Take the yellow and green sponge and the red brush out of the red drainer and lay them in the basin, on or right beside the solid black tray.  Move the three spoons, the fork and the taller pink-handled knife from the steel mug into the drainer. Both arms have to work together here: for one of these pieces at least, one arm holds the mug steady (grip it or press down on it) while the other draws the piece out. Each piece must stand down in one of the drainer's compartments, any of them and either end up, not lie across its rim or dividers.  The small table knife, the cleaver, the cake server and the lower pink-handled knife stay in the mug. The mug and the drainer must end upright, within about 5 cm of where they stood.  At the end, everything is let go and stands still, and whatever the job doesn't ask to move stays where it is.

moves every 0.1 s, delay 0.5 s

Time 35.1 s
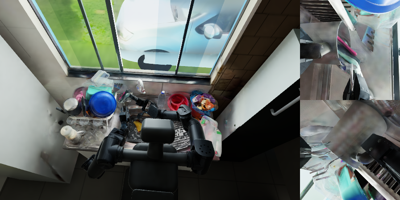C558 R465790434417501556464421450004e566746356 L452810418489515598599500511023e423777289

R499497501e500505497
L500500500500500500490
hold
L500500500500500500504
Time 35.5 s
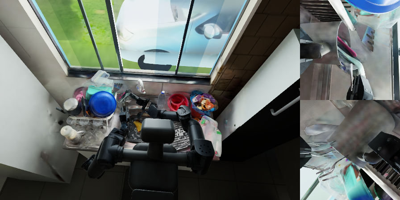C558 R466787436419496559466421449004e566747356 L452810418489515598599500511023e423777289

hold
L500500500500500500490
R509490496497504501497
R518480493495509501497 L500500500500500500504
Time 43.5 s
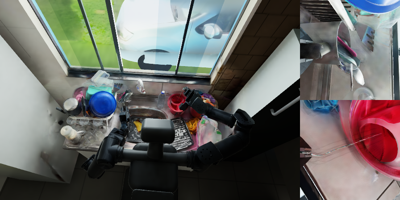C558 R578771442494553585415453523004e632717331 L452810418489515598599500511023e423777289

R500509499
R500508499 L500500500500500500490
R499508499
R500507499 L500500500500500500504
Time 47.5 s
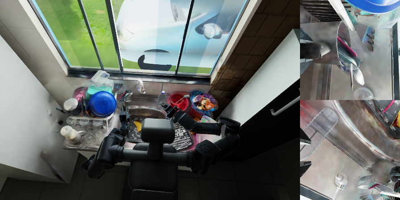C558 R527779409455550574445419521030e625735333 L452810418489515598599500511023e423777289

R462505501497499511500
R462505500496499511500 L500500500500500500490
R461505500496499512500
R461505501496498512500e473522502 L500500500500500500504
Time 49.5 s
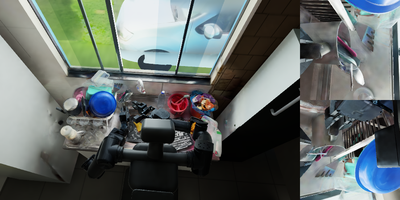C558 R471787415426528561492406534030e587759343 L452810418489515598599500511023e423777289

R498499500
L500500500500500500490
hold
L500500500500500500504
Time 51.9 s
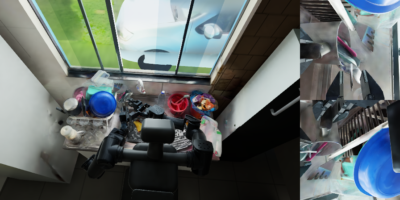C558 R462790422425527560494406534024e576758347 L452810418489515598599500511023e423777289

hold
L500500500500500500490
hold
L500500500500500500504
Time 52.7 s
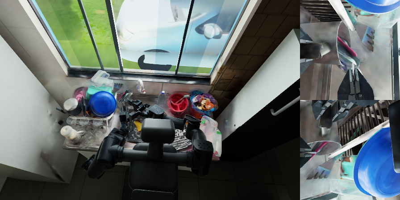C558 R462790422424526560494406534003e576758347 L452810418489515598599500511023e423777289

R508464492501502503498 L499500501500500500504
R507462488504502505498 L499500500
R508464484509502506498 L499500500500500500490
R508465480514502507498
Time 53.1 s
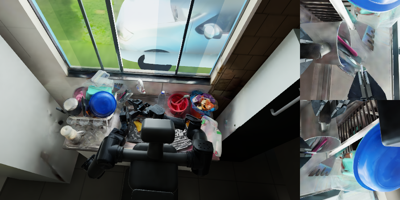C558 R463786421426528561494407537003e578758347 L453810417490515598599500510023e423777289

R505483486508500504498 L500500500500500500504
R501499493
L500500500500500500490
hold
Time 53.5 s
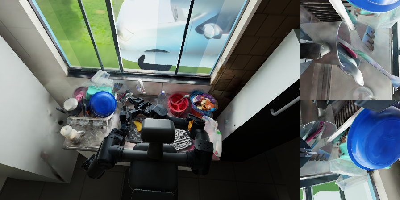C558 R466770417426523563500406534003e583757346 L452810417489515598599500511023e423777289

L500500500500500500504
R513497493497498498498
R526493486494495496498 L500500500500500500490
R534489486494495496498
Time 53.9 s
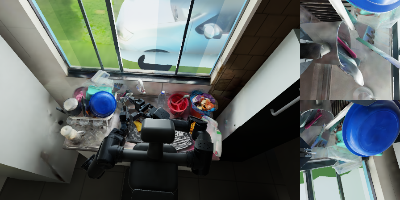C558 R467764412425513565506403525003e587758344 L452810417489515598599500511023e423777289

R523490493497497497498 L500500500500500500504
R523492496497499496498
R530492495495499495498 L500500500500500500490
R538490496494500495498
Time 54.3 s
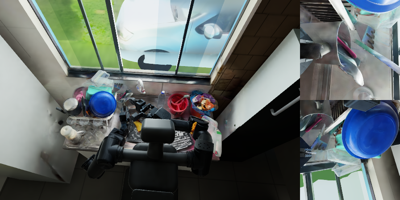C558 R470764410424517563502404530003e590757344 L452810417489515598599500511023e423777289

R525492498497500497498 L500500500500500500504
R524492500497501496498
R531494499494502494498 L500500500500500500490
R539490501494503494498
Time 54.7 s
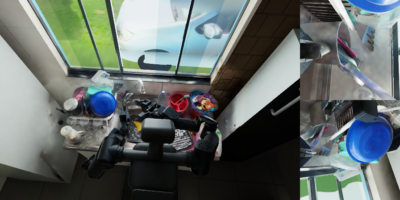C558 R481762406423527557495407537003e601753342 L452810417489515598599500511023e423777289

R525492501497502496498 L500500500500500500504
R525493503498503496498
R531494501495503495498 L500500500500500500490
R538492503494504494498
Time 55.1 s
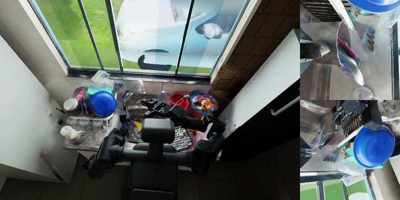C558 R492760404425537555489411544003e610748340 L452810417489515598599500511023e423777289

R525493504497502496498 L500500500500500500504
R525493505498503497498
R532495505495505496498 L500500500500500500490
R539493508495506495498
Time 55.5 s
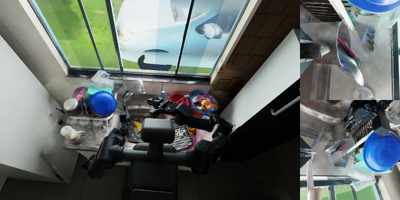C558 R504759404430546554484416551003e617743337 L452810417489515598599500511023e423777289

R524494506498504497498e508495492 L500500500500500500504
R524495508497505498498e506497493
R529498508495506498498 L500500500500500500490
R538497513495508497498
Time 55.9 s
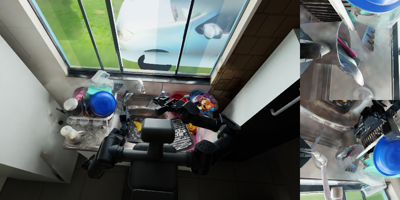C558 R515758405435554553481421558003e623739334 L452810417489515598599500511023e423777289

R525497509497505498498 L500500500500500500504
R524496511498506499498
R529498513496508499498 L500500500500500500490
R537497518496510498498
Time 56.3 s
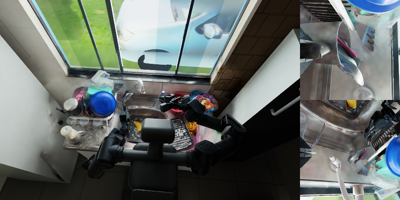C558 R526756408441561553481426564003e627735331 L452810417489515598599500511023e423777289

R523496512498506499498 L500500500500500500504
R523497512498506499498
R529498514496508499498 L500500500500500500490
R536497518496510499498
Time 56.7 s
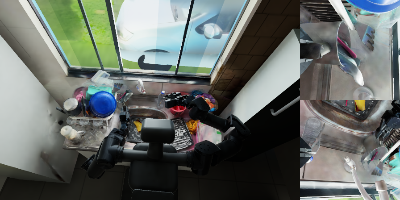C558 R537756411448566554485430570003e630733328 L452810417489515598599500511023e423777289

R523496512498506500498 L500500500500500500504
R523497512497506499498
R529498514496508499498 L500500500500500500490
R533497517497509499498
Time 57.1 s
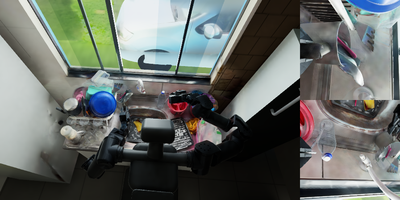C558 R548756417455570556491434575003e631730327 L452810417489515598599500511023e423777289

R523497511498506499498 L500500500500500500504
R519497509498506499498
R518497509498505499498 L500500500500500500490
R516498509498504500498
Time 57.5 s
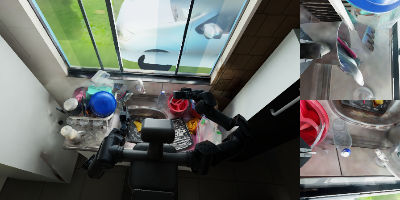C558 R558756422461573556498439579003e632729327 L452810417489515598599500511023e423777289

R513498508499504500498 L500500500500500500504
R510498506499503500498
R508498505499502500498 L500500500500500500490
R507499504499502500498
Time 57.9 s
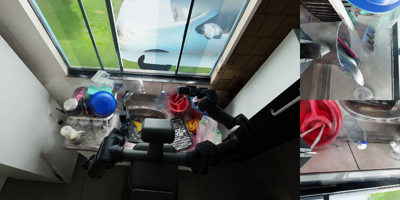C558 R567756426467576556504442581003e632727327 L452810417489515598599500511023e423777289

R505499504 L500500500500500500504
R505499503499502499498
R506499503 L500500500500500500490
R505498503
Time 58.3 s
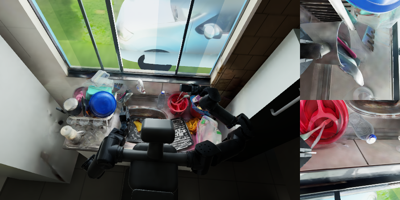C558 R573756429471578556508444582003e632726328 L452810417489515598599500511023e423777289

R503499502 L500500500500500500504
R502499501e498504501
R500498501e498504501 L500500500500500500490
hold
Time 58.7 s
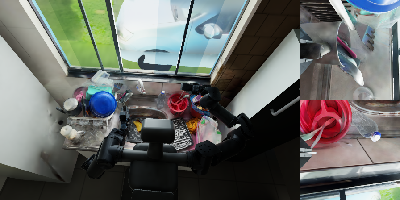C558 R575756430472579555510445583003e632726329 L452810417489515598599500511023e423777289

L500500500500500500504
hold
L500500500500500500490
R497500514 L500500500500500500514
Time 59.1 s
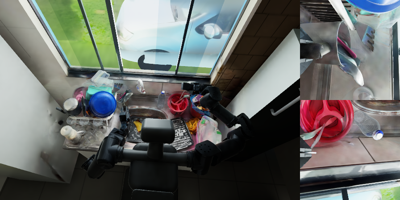C558 R576756431473579555510445583003e632726329 L452810417489515598599500511023e423777289

R494500527 L500500500500500500514
R491509527 L501494487500500500515
R490517522 L503488473500500500507
R492527511 L507477479497504504506
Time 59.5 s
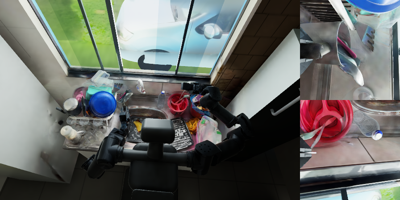C558 R576756431473579555510445583003e631727330 L452810417489515598599500511023e423777289

R494533502 L509469491494508509500
R497527497 L506469500497506507500
R497527497 L506471506496506507500
R496529499 L508470510493508509500
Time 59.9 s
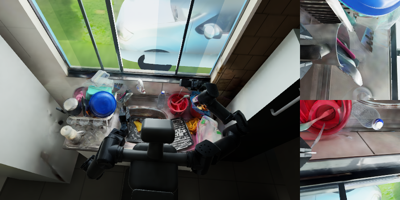C558 R574758440473578556510445583003e627729335 L452808415489515598599500511037e421776288

R496528497 L506465513498507508500
R497526497 L507465514498507508500e490494523
R497525498 L508468514494509510500
R497522498 L506466514497507508500
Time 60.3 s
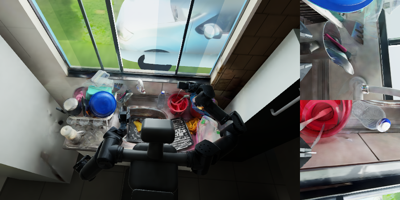C558 R572768441473578556510445583003e624733336 L455800411495523597599510503042e413770286

R497521497 L505474516498508508500
R497522499 L508483516495512510500
R498517498499501500528 L506488520496514512500
R498508498499501500528 L505495520496514512500
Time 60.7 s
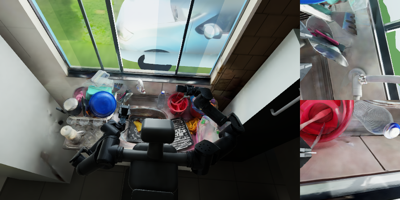C558 R571776441473578556510444583003e624735335 L456792414500531595598521493042e407767293

R499501499500500500522 L504504518496513511500
R499501499500499500506 L503504516497511509500
R499501500 L502506512497509507500
L502503506499505504500
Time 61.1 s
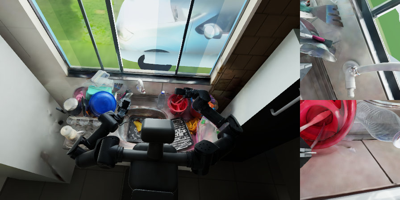C558 R570785441473579556511445583005e623739334 L459782420510540591591534475042e403762307

L502502505499504503500
L503504505498505504500
L501503506499505504500
L502503505499505503500
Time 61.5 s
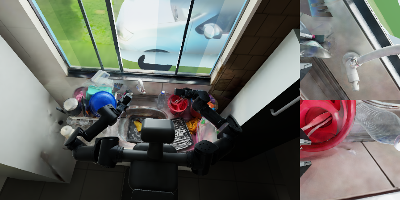C558 R570786440473579555511445583029e622739334 L460784426519547586581543459042e399755316

L501504505498504504500
L501504506498504504500
L502502504499503502500
L501501502
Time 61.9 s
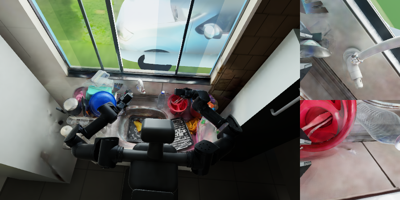C558 R570786440473579555511445583029e622739334 L461785429523550583574546451042e398752320

hold
hold
hold
R503487493 L503504504502502499500
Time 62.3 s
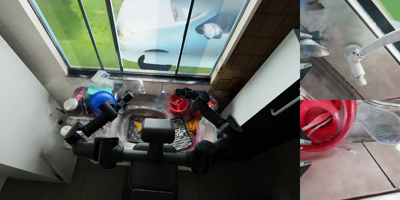C558 R570786440473579555511445583029e622739334 L461787431525554581569548446042e398750323

R506473486 L505507508504504497500
R507475491 L502510505502502498500
R509480485504498498500 L501511504
R510484474505496497500 L505508507500501499500
R511487476505496497500 L505506507
R510494473506495496500 L503506508
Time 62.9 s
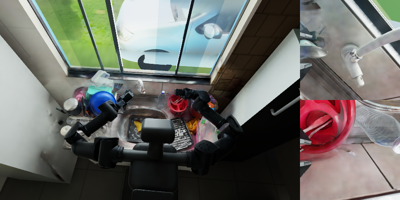C558 R570785439473579554510446584029e623739334 L462786433527552581568549446042e398750323

R511499467507493495500 L505506509
R513502466506493495500 L506505508
R513503467507494494500 L504502504501501499468
R513502465508493494500 L502500502501501500468
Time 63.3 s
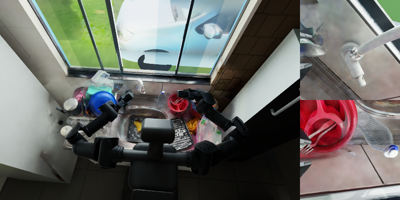C558 R573776431473577558506442581029e630734326 L463790436530550581568549445042e399752324

R511504466506493495500 L500502500500500500477
R513505465506493494500 L499503499499499500484
R512504463507492494500 L499503499499499500484
R513505465506494494500 L499503499499500500484
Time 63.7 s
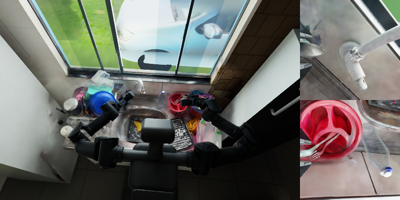C558 R577774420471572563495433574029e638728313 L464792439531549582568549445038e401753326

R513505466506494494500 L499502499
R511504465506493494500 L499502499
R512505467505494495500 L499502499
R508504479502496497500 L500502499
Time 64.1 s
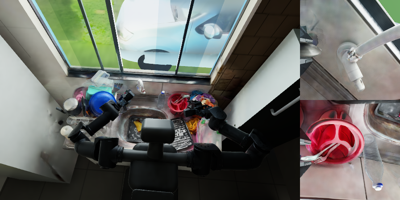C558 R581774407469566568482425564029e643717300 L464791439531548582568549445027e401753326

R507504483502497497500 L500502499
R505501485504497497500 L500502499
R505503483502497497500e496480494 L500502499
R504502486502498498500e497483497
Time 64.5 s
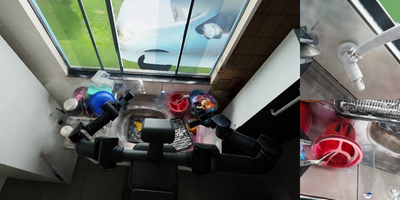C558 R585774394466560572471420553029e644704289 L464791439531548582568549445027e401753326

R503502488501498498500
R503502490501498499500
R502501492
R503501493501499499500
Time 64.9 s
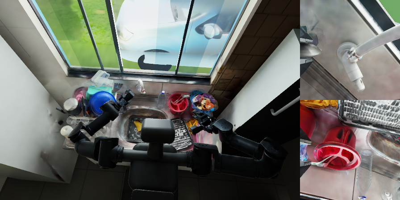C558 R588775388465558574465419547029e643697285 L464791439531548582568549445027e401753326

R502500494502499498500
R502501493501499499500
R501501495
R501500497
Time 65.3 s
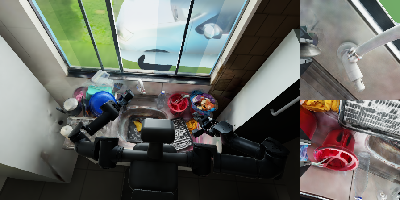C558 R589775384464557574462419544029e642692284 L464791439531548582568549445027e401753326

hold
hold
hold
hold
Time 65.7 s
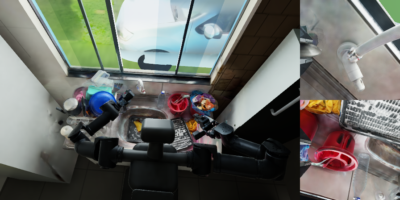C558 R590776382463556574460418542029e642690283 L464791439531548582568549445027e401753326

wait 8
L499492499
L499482500
L501465502502500500490
L503449505505500499490
L506438507508500498490
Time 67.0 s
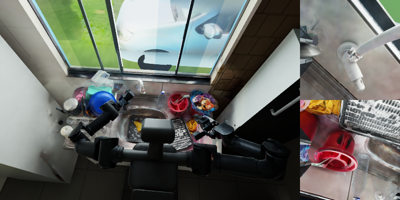C558 R590776381463556574460418542029e642690282 L464791439531548582568549445027e401753326

L506436507508500498490
L507436506508501498490
L507434506508501497490
L505456504506501498490
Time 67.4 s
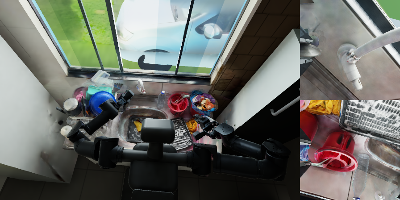C558 R590776381463556574460418542029e642690282 L464786438530551580568547444027e400751327

L504476504505501499490
L503490502e503504501
L503491502e503504501
L504492501
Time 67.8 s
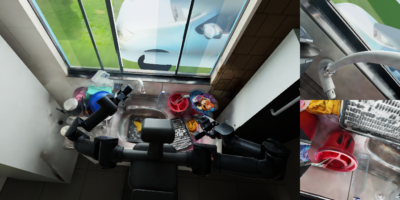C558 R590776381463556574460418542029e642690282 L465766439531546583569550447026e399748330

L503492501
L502493501
L501495501
L500496501
